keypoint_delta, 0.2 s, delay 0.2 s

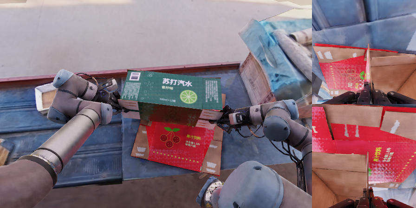R 255 838 374, -75 64 15, -19 0 -98, 3. L -139 829 429, 71 70 -6, 9 -1 100, 3. Camera 995, 0 87 48, 100 0 0

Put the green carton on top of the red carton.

R526500499502500503502500513 L531501525499500487499500496
